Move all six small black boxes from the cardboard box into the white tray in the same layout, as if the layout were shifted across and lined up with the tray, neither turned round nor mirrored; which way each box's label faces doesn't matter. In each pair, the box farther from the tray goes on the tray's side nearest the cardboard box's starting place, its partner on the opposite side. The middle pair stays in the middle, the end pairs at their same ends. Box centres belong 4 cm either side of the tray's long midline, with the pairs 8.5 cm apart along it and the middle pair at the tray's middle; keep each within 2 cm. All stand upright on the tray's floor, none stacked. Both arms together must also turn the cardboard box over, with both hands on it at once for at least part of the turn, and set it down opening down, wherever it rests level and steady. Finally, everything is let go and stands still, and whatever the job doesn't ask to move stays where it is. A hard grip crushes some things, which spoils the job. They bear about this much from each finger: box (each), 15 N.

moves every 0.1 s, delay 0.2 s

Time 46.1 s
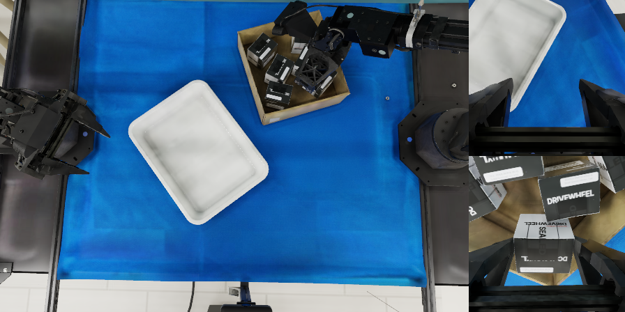C579 R550697337503600499564498577058 L439665285562572469455500411070

R484462482501503502500
R478474474501503502500
R477484473501503502500
R474491473501503502500
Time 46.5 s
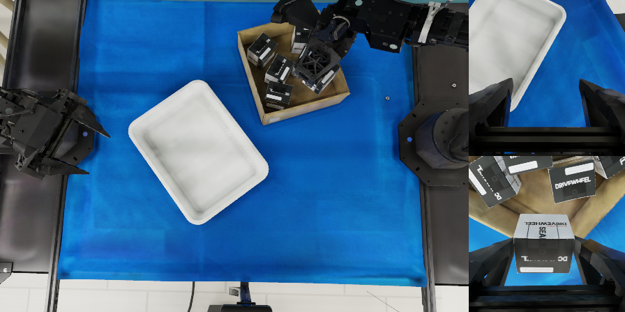C579 R544685331502600500567498574058 L439665285562572469455500411070

R472495474501504501500
R470497472500504501500
R480497482
R479497482500502501500
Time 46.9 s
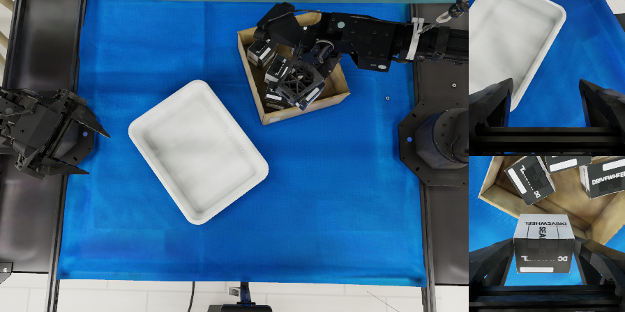C579 R535685321502600500570498572058 L439665285562572469455500411070

R475497481501504501500
R471497474501504501500
R479496481
R479496481500502502500
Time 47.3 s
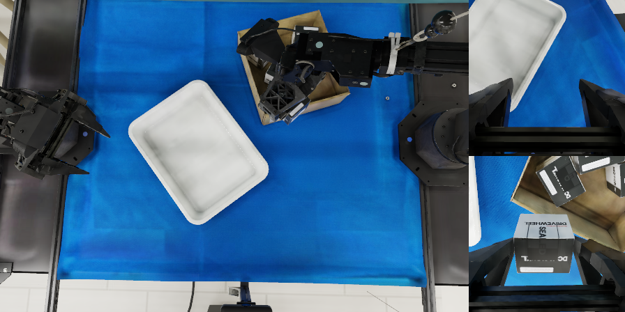C579 R527686313503600500573498569058 L439665285562572469455500411070

R475496480500504502500
R470496476500505502500
R479495481
R479495481500502502500
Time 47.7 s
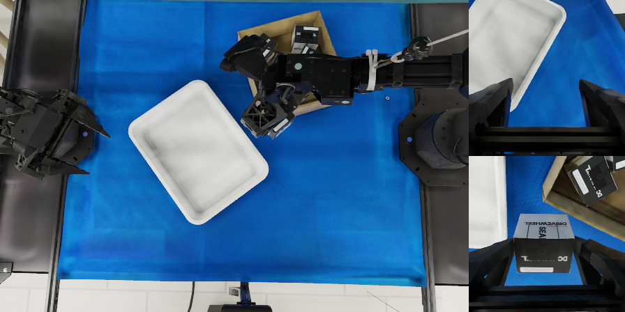C579 R519687305502600500575498566058 L439665285562572469455500411070

R475494480500504502500
R470495475500505501500
R479494481500502502500
R479496481500502502500
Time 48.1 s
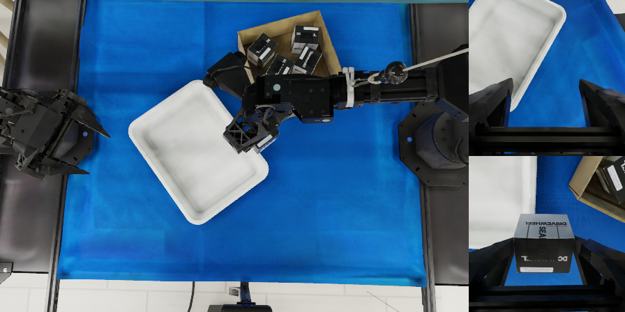C579 R511688297503600500578498563058 L439665285562572469455500411070

R475498480501504502500
R472500477501505502500
R477510479500502502500
R482518485
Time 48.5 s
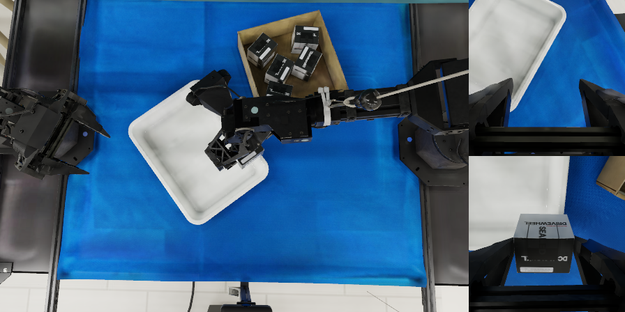C579 R503691289503600501580497559058 L439665285562572469455500411070

R487516493500502502500
R491513499500502503500
R494511501500501503500
R497511503
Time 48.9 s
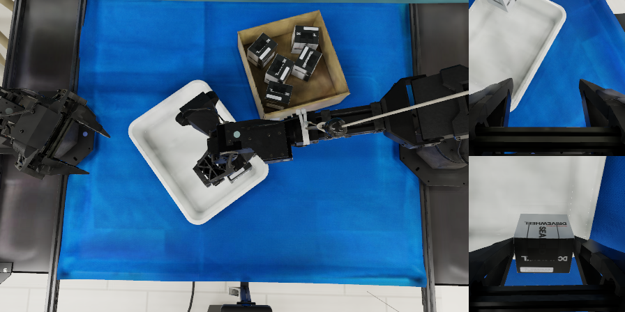C579 R499700286502600501581498559058 L439665285562572469455500411070

R499509503
R500506503
R500504503
R500503503
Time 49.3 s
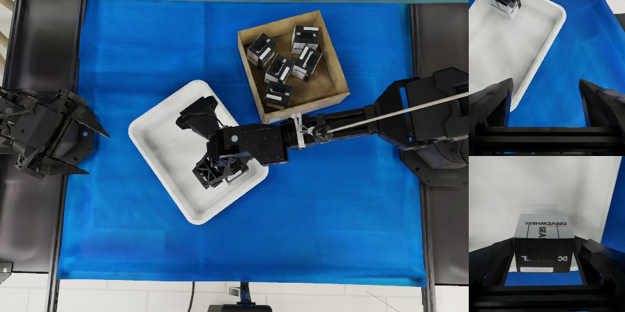C579 R499705286502600501581498559058 L439665285562572469455500411070

R500502503
R499502503
R499502503
R500500503
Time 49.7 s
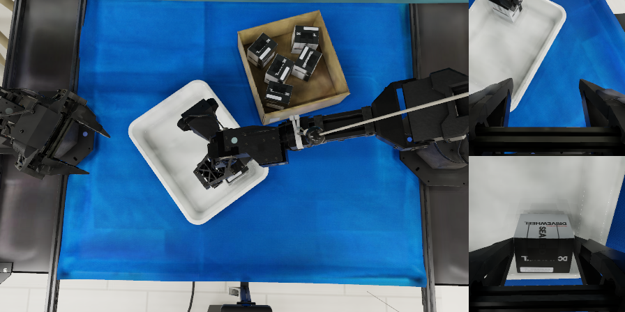C579 R499708286502600501581498559058 L439665285562572469455500411070

R500497503
R500496503
R500495503
R500495503
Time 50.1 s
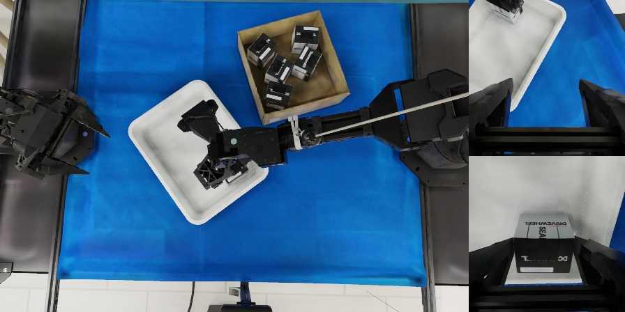C579 R499709286502600501581498559058 L439665285562572469455500411070

R500495503
R500495503
R500495503
R500495503
R500495503
R500495503
R500495503
R500495503
R500495503
R500495503500501501514
R500495503500501501512
R500495503500500501508
R500494503
R499493503
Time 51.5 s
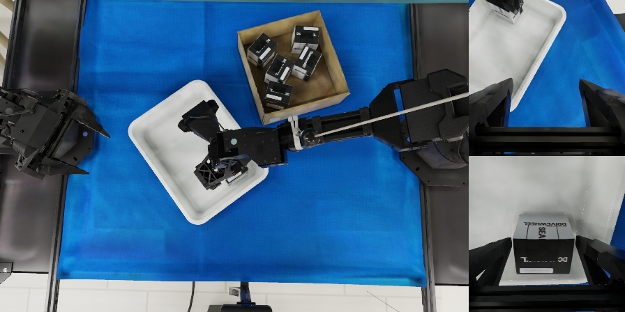C579 R499710286502600501581498558069 L439665285562572469455500411070

R498493503
R496485502
R493477501
R495462505
R497450510501500503500
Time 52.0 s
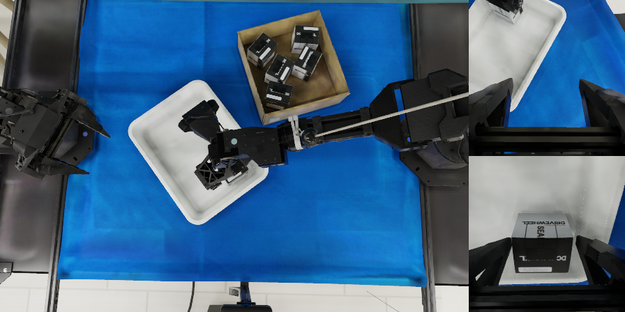C579 R499708286503600501581497559069 L439665285562572469455500411070

R503455523504498505500
R507467534506497507500
R511477539507497507500
R509486530505498504500
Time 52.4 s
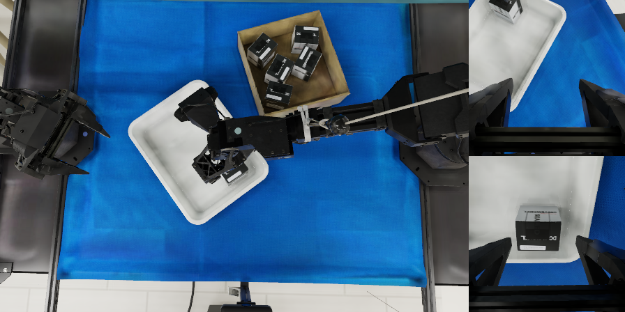C579 R500694291499600504580499560069 L439665285562572469455500411070

R509491531506498504500
R510495535506496505500
R511495541507496507500
R508497534506498505500
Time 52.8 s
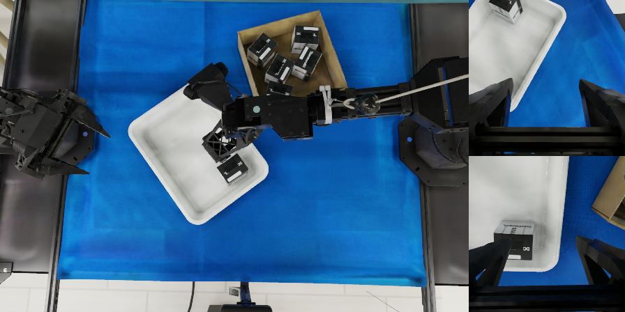C579 R504690304492599512577499564069 L439665285562572469455500411070

R509498533506498505500
R510499536506496505500
R510498540507495507500
R508498534506498505500
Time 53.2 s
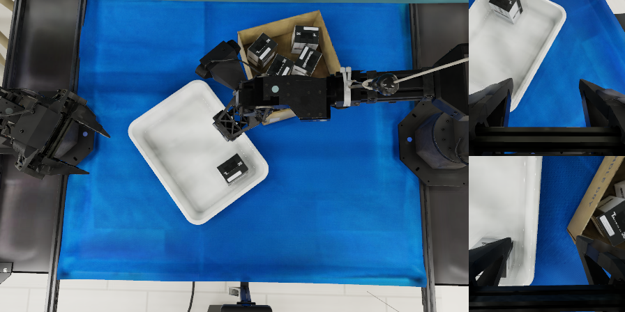C579 R508689315485597518574499567069 L439665285562572469455500411070

R508499534506498505500
R510499535506496506500
R510499540507496507500
R508499534505498505500
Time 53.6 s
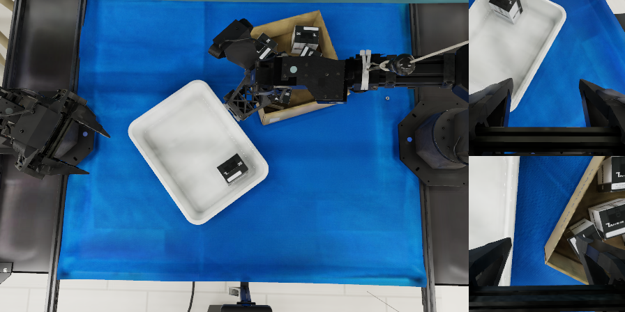C579 R511688327477594524572500570069 L439665285562572469455500411070

R508500533505497505500
R509500535506496506500
R510500540507496507500
R508501533505498505500
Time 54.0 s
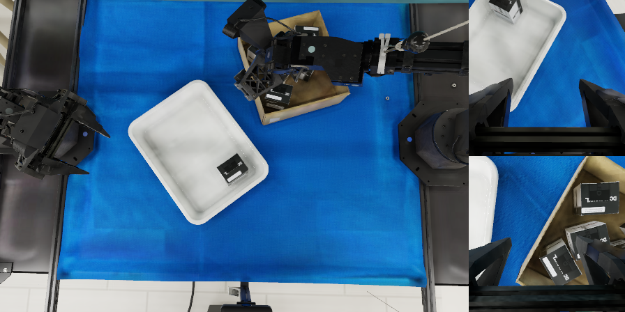C579 R514687337470591529569500573069 L439665285562572469455500411070

R508503531504498504500
R507505527504498504500
R507506526503498503500
R506506524503499503500
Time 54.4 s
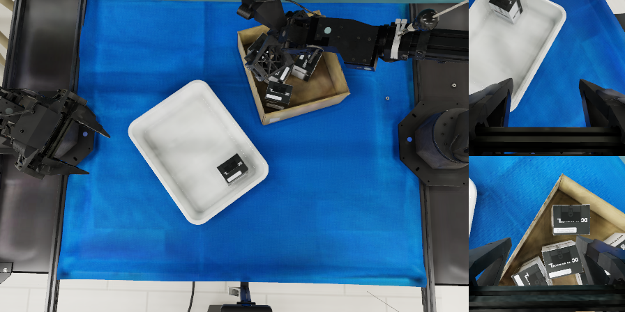C579 R517687348464587533567499575069 L439665285562572469455500411070

R504505517
R502509510
R500511506
R500513504
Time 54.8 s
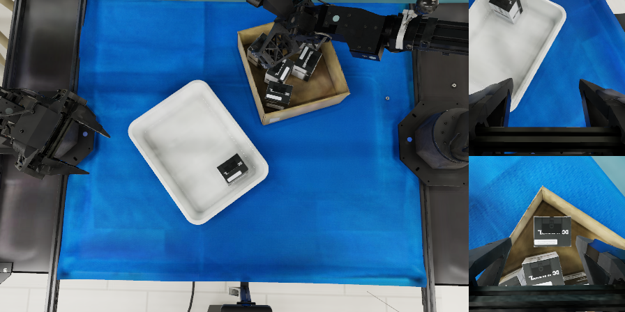C579 R519688354461585535566499575069 L439665285562572469455500411070

R501516504
R501517504
R501519504
R501519504
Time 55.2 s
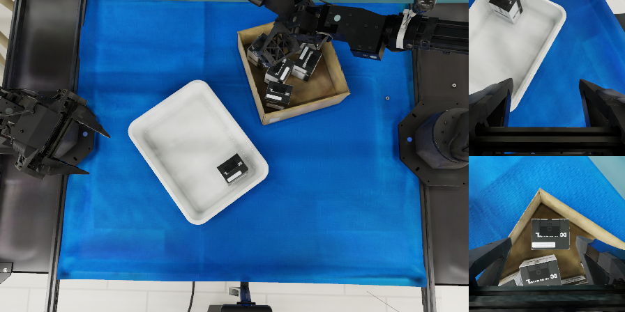C579 R519689355460584535566500575069 L439665285562572469455500411070

R501516503
R501513503
R501512502
R500512501
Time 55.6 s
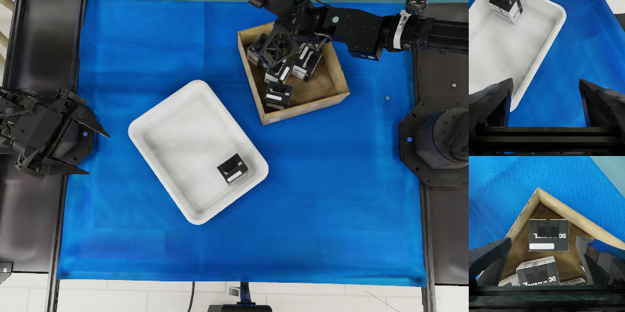C579 R519691356460584535566500575069 L439665285562572469455500411070

R500512501
R500511501
R501507501
R500504501
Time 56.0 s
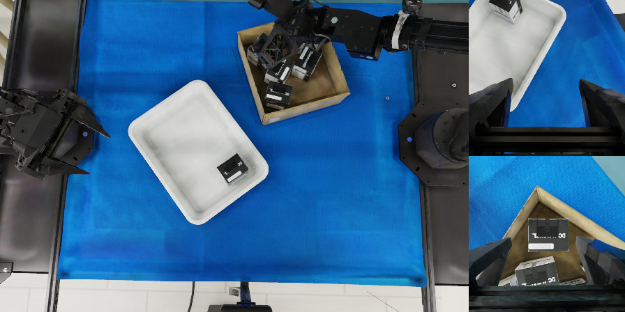C579 R519693356461585535566500575069 L439665285562572469455500411070

R500503501
hold
hold
hold
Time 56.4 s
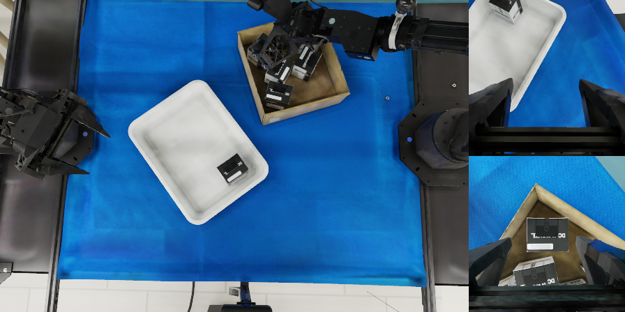C579 R520694356461585535566499575069 L439665285562572469455500411070

hold
R502510502
R505520503
R505519503
R503518501
R501517500
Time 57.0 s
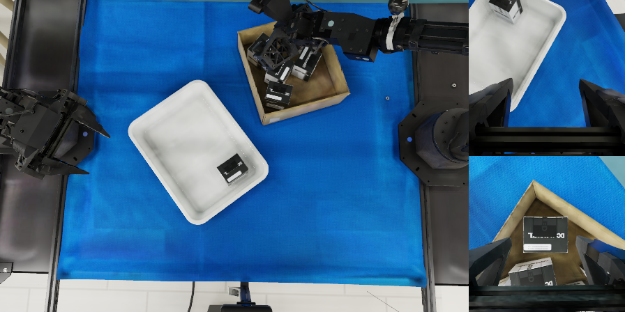C579 R521699357461585535565499576069 L439665285562572469455500411070

R500514499
R501513498
R500512499
R500512499
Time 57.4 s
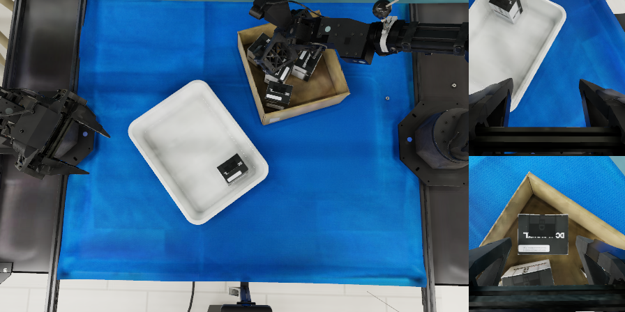C579 R521703357461585535565499576069 L439665285562572469455500411070

R500508498
R501507498
R501508498
R500509498
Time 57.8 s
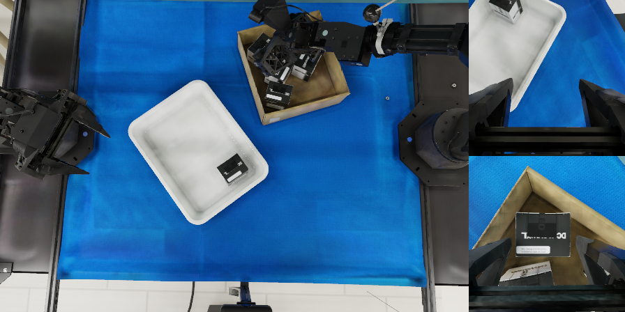C579 R521706357461585535565499576069 L439665285562572469455500411070

R500509498
R500506498
R500504498
R500502498
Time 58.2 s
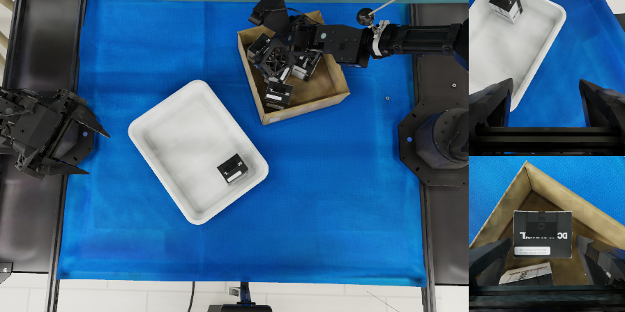C579 R521709357461585535565499576069 L439665285562572469455500411070

R501501498499501501495
R501501498499501501495
R501501498500501500492
R501500499500501500492
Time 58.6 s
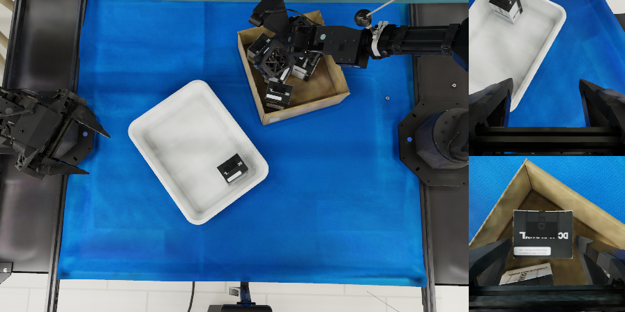C579 R521709357461585535566499575064 L439665285562572469455500411070

R500500499500500500492
R500500499500500500492
R499499499500500500492
R500499500500500500495
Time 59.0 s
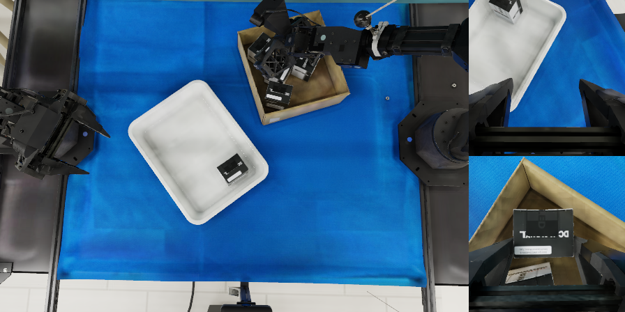C579 R521709357461585535566499575058 L439665285562572469455500411070

R500499500500500500495
R500499500500500500506
hold
hold
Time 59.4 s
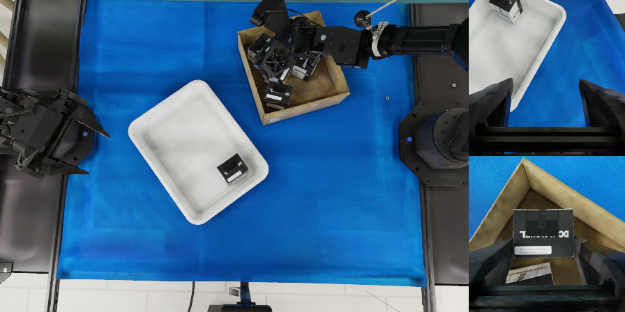C579 R521709357461585535566499575058 L439665285562572469455500411070

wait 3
R496494501
R493488503
R493474503
R493461503
R494449503501500503500
R494445502501500503500
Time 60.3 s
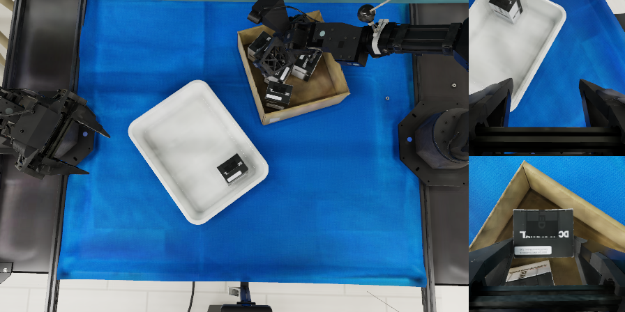C579 R521703357463586534566499575058 L439665285562572469455500411070

R494444499501499503500
R493444495501497503500
R483458484501491503500
R473471475501487502500
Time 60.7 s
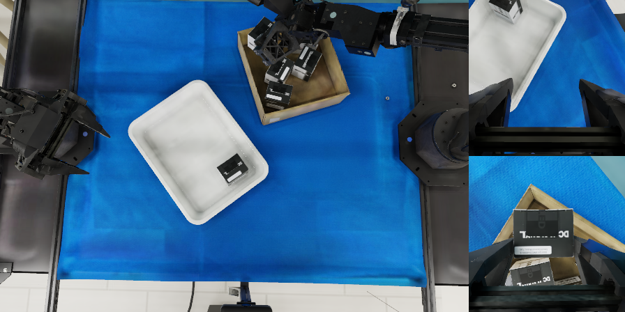C579 R520688357463586534566499575058 L439665285562572469455500411070

R471482472501486502500
R467490472500485502500
R466498473500484502500
R467502475500485501500
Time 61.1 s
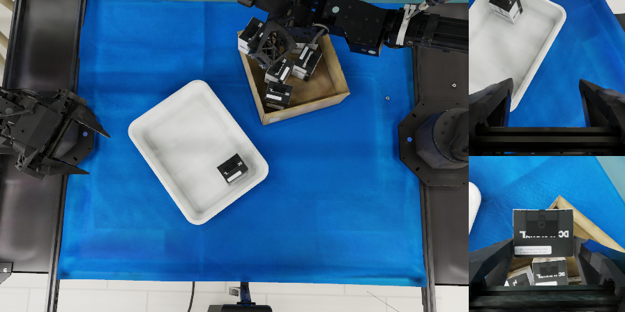C579 R512681349457586528553499585058 L439665285562572469455500411070

R465502473500484501500
R463501472500484501500
R466501473500485502500
R465501472500485502500
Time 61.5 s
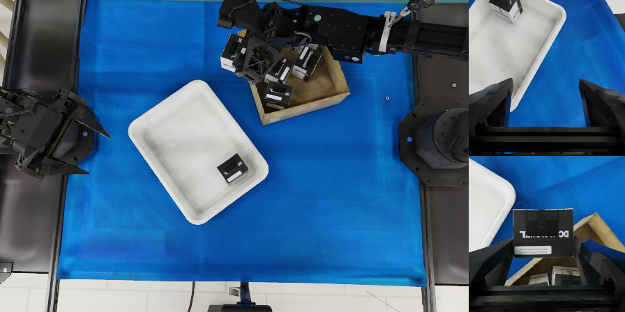C579 R502682340453586519535499593058 L439665285562572469455500411070

R465501471500484502500
R466501472500485501500
R466500472499485501500
R465500471499484502500
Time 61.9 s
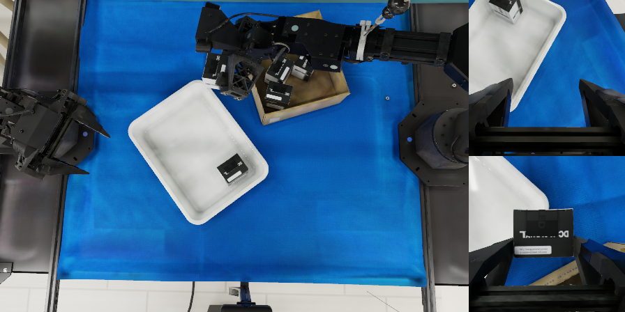C579 R490684330450586509515499599058 L439665285562572469455500411070

R467499473500485502500
R467500471500485502500
R465499470500484502500
R467499471499485502500
